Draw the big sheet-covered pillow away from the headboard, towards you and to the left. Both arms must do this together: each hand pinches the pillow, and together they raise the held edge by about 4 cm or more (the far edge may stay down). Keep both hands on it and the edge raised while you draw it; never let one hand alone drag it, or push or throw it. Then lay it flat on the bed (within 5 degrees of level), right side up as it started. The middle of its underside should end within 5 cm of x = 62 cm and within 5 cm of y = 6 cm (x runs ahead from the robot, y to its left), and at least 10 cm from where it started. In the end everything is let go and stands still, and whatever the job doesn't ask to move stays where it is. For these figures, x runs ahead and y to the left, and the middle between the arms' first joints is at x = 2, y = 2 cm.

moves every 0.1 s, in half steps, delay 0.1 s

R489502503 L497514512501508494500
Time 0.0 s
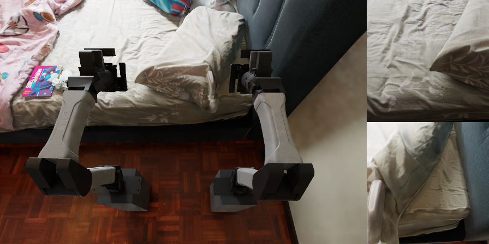C562 R557659372503567574600497499075 L432660376503566575600498498074

R480506507 L496528526502518489500
R470508510502498501500 L494548541502528485500
R462512512 L496572549500536481500
R460518513 L503590553499546478500
R457526514499502502500 L506590555501552475500
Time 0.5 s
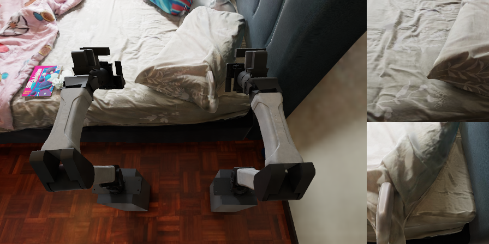C562 R552658373500566575600498501075 L429664382515563577599491489074

R457532514497502501500 L509582559507554474500
R457538514 L512576561509556473500
R473536510496504500500 L516554540508544479500
R472536509 L514550539509544477500
R470534510497504498500 L510542546513546475500
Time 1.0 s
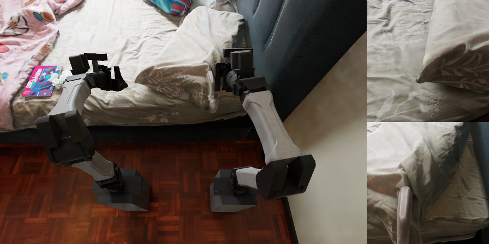C562 R543659376498564577600499504075 L428680392543559569590475465074

R473532510 L505530543514538480500
R469536509 L500544542510538480500
R472536509494502499500 L506544536510540480500
R475534506494502499500 L504534533509534482500
R478534505 L503542523504530481500
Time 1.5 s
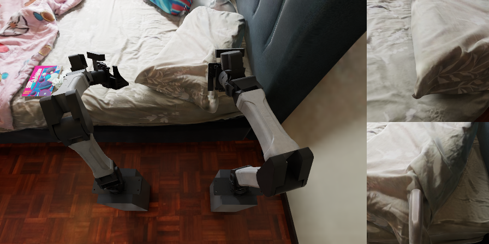C562 R536661378497563577600499505075 L427687403563548561577468445074

R481530505 L505540510500528481500
R480530507497502498500 L503538514500528481500
R484528504 L503536507498522485500
R486528503 L504534498497518486500
R489528503495502497500 L506530494497516486500
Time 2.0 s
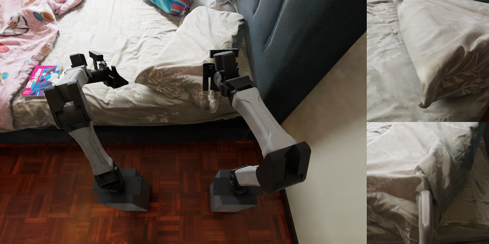C562 R532662379496563578600500506075 L427693409575540552565465433074

R490530501495502497500 L504528498496514488500
R490530501495502497500 L501530498496512488500
R490528501495502497500 L500532496493512489500
R490530501495502497500 L500532496493512489500
R494532499492502498500 L501528494493510489500
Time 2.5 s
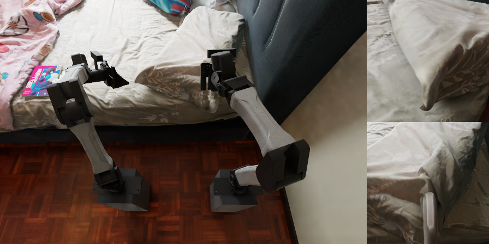C562 R530662380495562578600500506075 L427695411580537547559464427074

R497530498492502498500 L503524488492506490500
R499528497493502496500 L503522483492504490500
R499528497493502496500 L501518487492502493500
R499526497493502496500 L500518488492502493500
R499526497493502496500 L499520490492500493500
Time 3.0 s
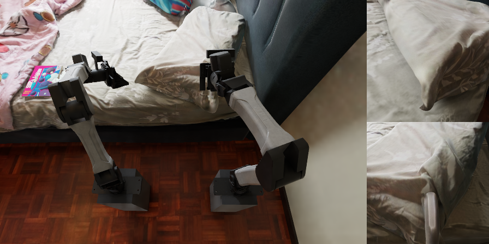C562 R530662380496562578600500506075 L427696411582535545556463426074

R499526497493502496500 L501518491494500494500
R499526497495502497500 L501520491494500494500
R499526497495502497500 L499520490494500494500
R498526496495502497500 L499520490492500493500
R499526495492502498500 L499520490492500493500
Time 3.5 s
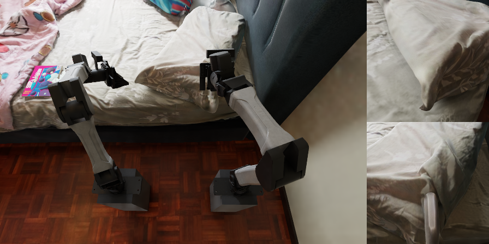C562 R530662380496562578600500506075 L427696411582535545556463426074

R499528495492502498500 L501520491492500493500
R500528496492502498500 L501520491492500493500
R500528496493502496500 L501520491492500493500
R502536497493502496500 L514524497492500493500
R504546500493502496500 L526526504492500493500
R507562504493502496500 L547534512491500495500
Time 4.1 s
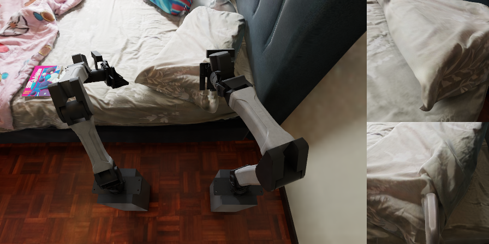C562 R529663380496562579600500505075 L427695411582535545556463426074

R508568510493502496500 L561538518491500495500
R508558510493500496500 L558536516492502498500
R504552512495500497479 L550534518494500499500
R506546513497500498479 L535536519493496500500
R504548512497498498491 L532542517491496499500
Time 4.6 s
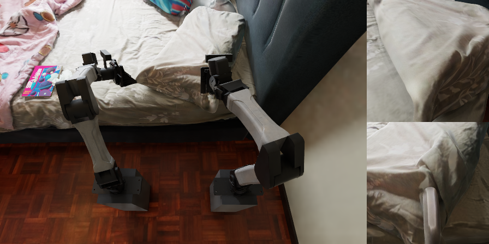C562 R530670382497563578600500505053 L437697415584532543553463424074

R505550508495498497510 L528544512490496501500
R504542505495498497500 L525542506488496500500
R502538504494498499500 L524540503490496501500
R502536504494498499500 L521538501490496501500
R503540502492498498500 L520540502490498501500
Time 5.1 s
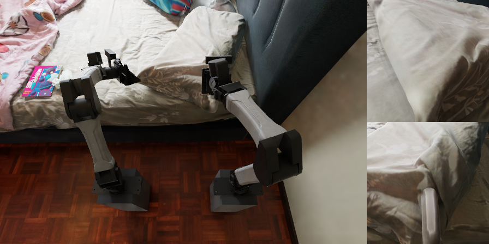C562 R530673384496562579600500504054 L440699418584532544554463425074

R503542499493498496500 L521540501490498501500
R503544499493498496500 L522540502488498500500
R504542498493498496500 L520538502490498501500
R504538498493498496460 L514534499491498499460
R502532497492498498460 L511532497491498499460
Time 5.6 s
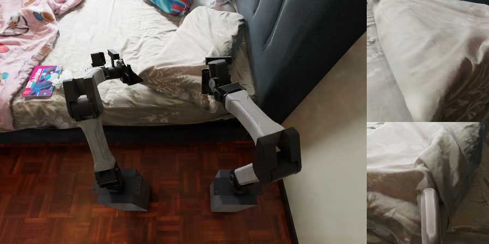C562 R530675385496562579600500504047 L443700419584533544554462425067

R503530495492498498460 L507530497493498500460
R500530496492498498479 L507530492491498499462
R500530496492498498481 L509528489489500498467
R500530496492498498481 L509528489491500499468
R500530496492498498481 L509528489491500499469
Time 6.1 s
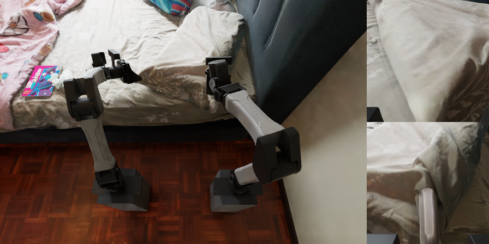C562 R531675385497561579600499504019 L443701420583533545555463425032

R500530496492498498490 L509528489491500499490
R501530494492498498490 L509528489491500499490
R500530496492498498490 L509528489491500499490
R500530496492498498490 L509528489491500499490
R501528494492498498490 L509526489491500499490
R501528494492498498490 L509524489491500499490
R501528494492498498490 L509524489491500499490
R501528494492498498490 L509524489491500499490
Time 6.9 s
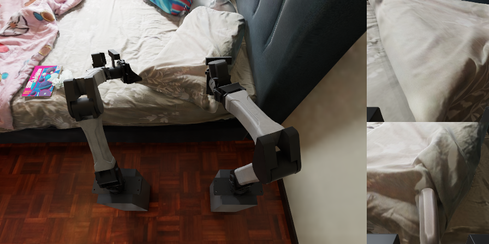C562 R531675385497561579600499504019 L443701420583533545555463425032

R501528494492498498490 L509524489491500499490
R501526494492498498490 L509524489490500501490
R500526493492498498490 L509524489488500500490
R500526493492498498490 L509524489488500500490
R501526494492498498490 L509524489488500500490
R501526494492498498490 L509524489490500501490
R500526493492498498490 L509524489490500501490
R500526493492498498490 L509522489490500501490
R500526493492498498490 L506522490490500501490
R501526494492498498490 L508522491490500501490
R500526493492498498490 L509522489490500501490
R502490501493500500490 L503488495492500502490
R503456507493500503490 L499454502493500503490
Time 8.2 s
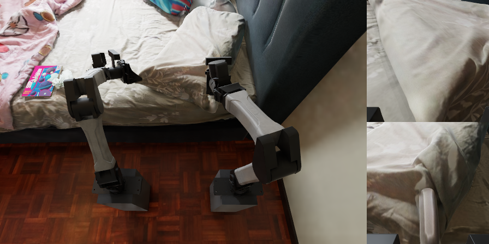C562 R531675385497561579600499504019 L443701420583532545555463425032

R504424512487500506490 L501422503487500506490
R508398514485500510490 L502394501484500507490
R509394512487500511490 L503388499483500506490
R509402505489500510490 L503396495483500506490
R502434497493500508490 L501432491487500502490
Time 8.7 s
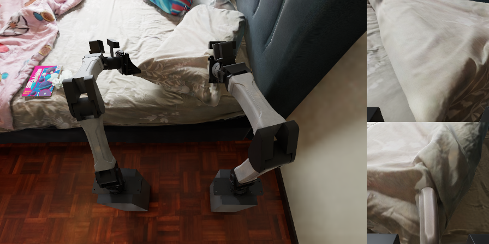C562 R532663389495569573600503505019 L444688423581539543557461428032

R498458492 L500458488491500499490
R498472487 L499478486494500499490
R499476490 L497478489
R497476489 L498476492
R496476491 L498474492
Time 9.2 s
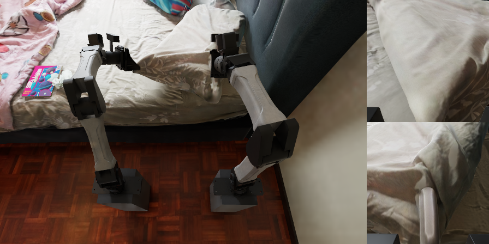C562 R533659390494570571600504505019 L444684423581542541558459429032

R496476491 L498474492
R496476491 L498474492
R496476491 L497474493
R498476492 L497474493
R500478493 L497476493
R500482493 L499478495
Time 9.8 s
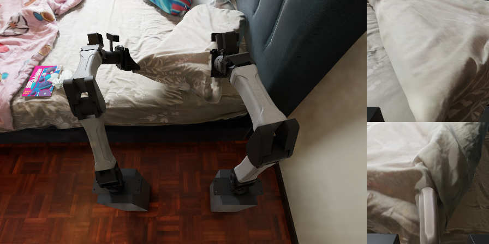C562 R533659390494571571600504505019 L444684422581543541558459429031

R499482495 L498480496
R499482495 L498480496
R500482496 L498480496
R500482496 L498480496
R499482495 L498480496
R499482495 L498482496
R499484495 L500482496
R500484496 L502484497
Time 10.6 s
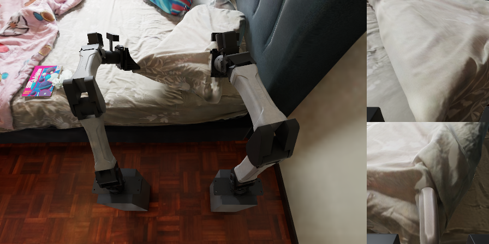C562 R533658389494571570600504505019 L444683422580543541558459429031

R500484496 L502484497
R500484496 L502484497
R498484496 L502484497
R498484496 L502484497
R500484496 L502484497
R500486496 L502484497
R500486496 L502484497
R499484497 L502484497
R499486497 L502484497
R490486482 L497484475
R477486468 L492486451
R470486454503500502490 L483486424
R458484446505498503490 L474484407
R460486457507498504490 L478484417
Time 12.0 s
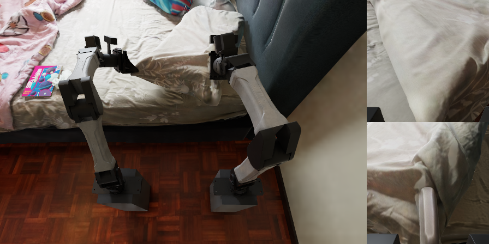C562 R531658384494572569600503505019 L442684416580544541559458431031

R457490467508498507490 L471480420
R452494476509498508490 L463478417505502496490
R449494476509498508490 L460478411505502496490
R447494480509496508490 L457476409506500494490
R447492484509496508490 L459476413508500495490
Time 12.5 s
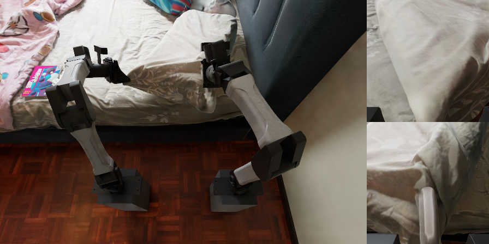C562 R523657375491573568599502510019 L433684402578545544562458434031

R452492490509496508490 L468476420507500492490
R448492497509496508490 L464476425510498492490
R443492501509494508490 L460476427510498492490
R456490506510498506490 L476476443510500492490
R459506506513500505490 L479490453512502491490
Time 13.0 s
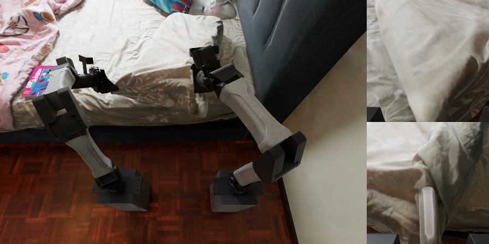C562 R514657370485573567598503518019 L421684390574547549567458438031

R462520501514500504490 L483508459513500489490
R469542489518504501490 L489532468519502488490
R479556480521506503490 L497544477522504487490
R491548483521508503490 L506536490521504489490
R496542488520508502490 L511532497519504488490
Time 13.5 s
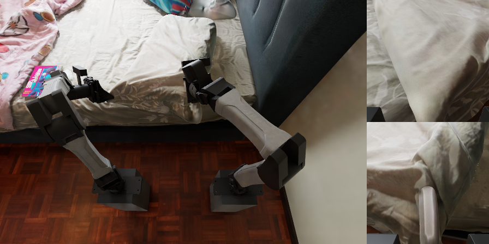C562 R509665365484570569598502521019 L416691384573544552568461438031

R497534489516508500490 L512530500517504487490
R497532489515508502490 L512530503515504486490
R498528487513506501490 L512528503514504485490
R498522487513506501490 L512524503512504484490
R501510491511506502490 L513514501509504485490
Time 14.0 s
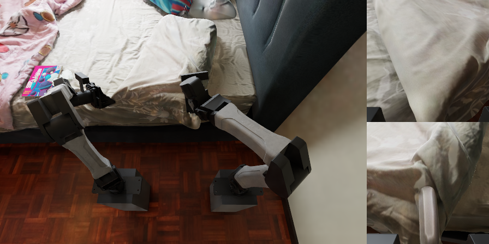C562 R508674362486566574598500519019 L415699383573541554567464435031

R500508493509504501490 L513512501509502485490
R501506494509504501490 L514510499509502485490
R501512491509504501490 L513514498509502485490
R501516491508504502490 L512514500511502486490
R500522488506502501490 L511518502510504487490
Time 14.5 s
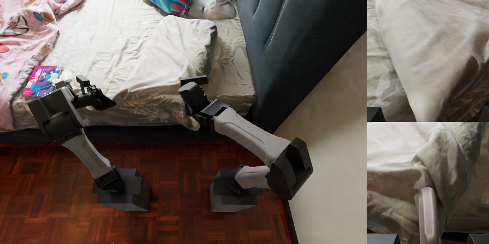C562 R508675361487563577598499518019 L415701383574539555567464435031

R500522488 L511520502510504487490
R500522488500502500540 L511518502509504489540
R500522488497502501540 L512518500508504491540
R500522488497500501540 L510520499507504492540
R501516491498500499530 L504524500507502500521
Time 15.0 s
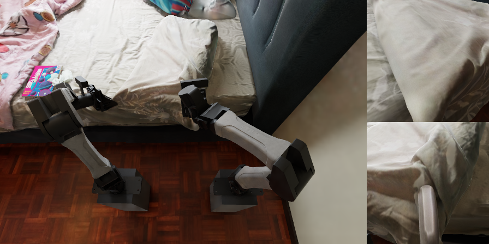C562 R508676360487561578599500516054 L417700383577533555564461434063

R501512494501498498510 L502526501507502504500
R501512494501498498507 L499526502506502506500
R501512494 L496524502508502507500
R499508495 L495524504509502508500
R499506495 L495524504509502508500
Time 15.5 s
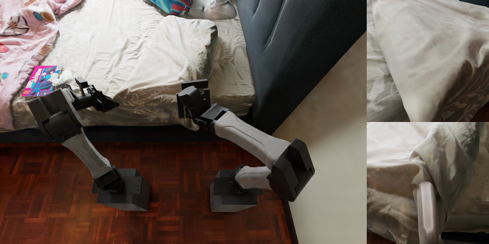C562 R508678360488562578599500516074 L417700383577532555564458435074

R499506495 L496524502508502507500
R499506497 L496524502508502507500
R499506497 L496524502508504507500
R499506497 L496524502508504507500
R500506496 L496524502508504507500
R500506496 L495524504509504508500
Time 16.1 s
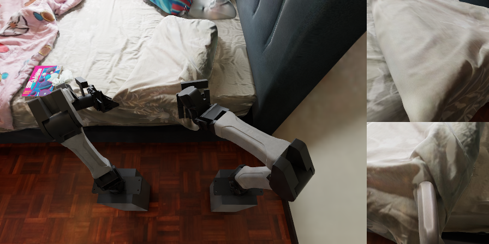C562 R508678360488562578599499516074 L417700383577531555563458435074

R499502497 L495522504511504509500
L494522506511504509500
L494522506511502509500
L494522506510502511500
L494522506510502511500
L495522504508504510500
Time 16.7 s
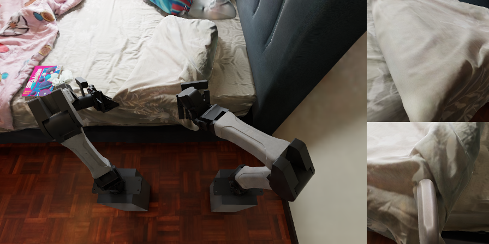C562 R508679359488562577599499516074 L417700383577531555563458435074

L493522503508502510500
L493522503508502510500
L493522503510502511500
L495522504510504511500
L495522504510504511500
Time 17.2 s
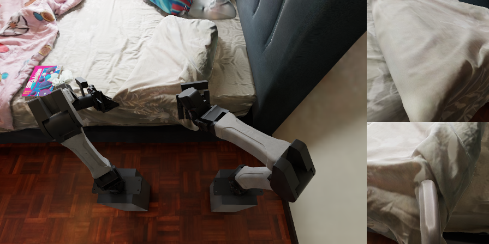C562 R507678359487561578599500517074 L417700383577531555563458435074

L493522503508502510500
R503482490 L481512493508502510500
R505464480 L470500484508502510500
R506436466 L454484472510504511500
R508412460 L440470464513504510500
R511410462 L445474460511504509500
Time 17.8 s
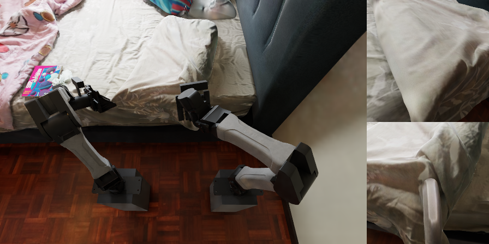C562 R507673356485561578598499519074 L413697380577532556564458436074

R515424463497508498500 L460482455508506507500
R521464473493508496500 L483500466504508505500
R520492482492508493500 L493512480506510506500
R519506488492506493500 L498522492507508509500
R514504492493506496500 L495524497508506510500
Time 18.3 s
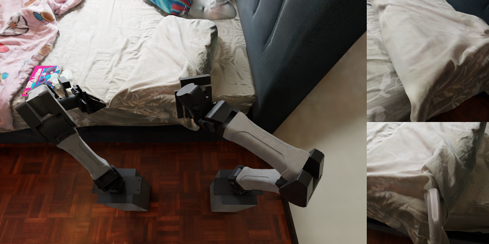C562 R507661351485559579598500519074 L407690375577530556564458435074

R509500496497504498500 L492524502508506510500
R505496499 L490524501510504511500
R504496500 L489524503510504511500
R505496499 L488526504510504511500
R504496500 L488526504510504511500
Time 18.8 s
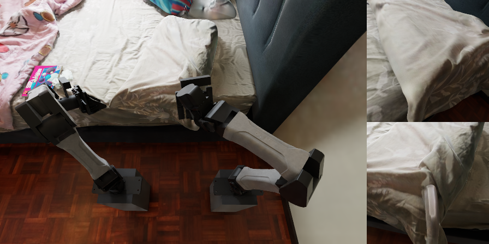C562 R508662351486561578598499519074 L408690374578530555563458435074

R504496500 L488526504510504511500
R505496499 L488526504510504511500
R504496500 L488526504510504511500
R504496500 L488526504508504510500
R504496500 L488526504508504510500
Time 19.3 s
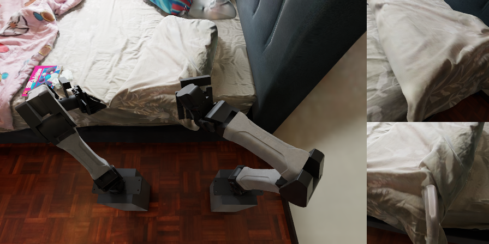C562 R508662351486561578598499519074 L408690374578530555563458434074

R505496499 L487526506508504510500
R504496500 L487524506509504512500
R504494500 L486522508511504513500
R503494499 L486522508511504513500
R503494499 L487524506511504513500
R503494499 L487524506511504513500
R502494501 L487522506511504513500
R502494501 L486524508511504513500
R502494501 L486524508511504513500
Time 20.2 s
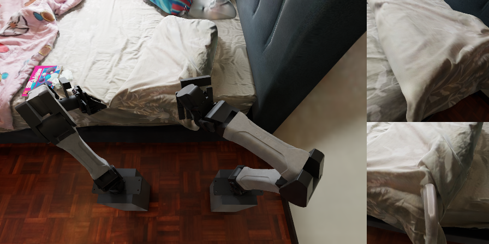C562 R508662351487561578598498518074 L408690374578530555562457435074

R502492501 L486522508511504513500
R499492502 L487522506511504513500
R499492502 L487524506511504513500
R499492502 L486524508511504513500
R499492502 L486524508511504513500
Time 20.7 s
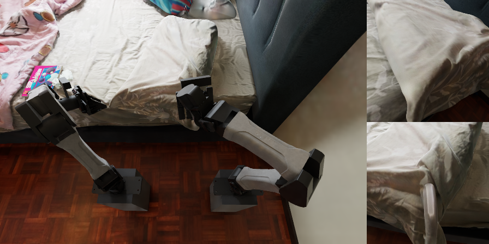C562 R508662351487561578598498518074 L408690374578530555562457435074

done
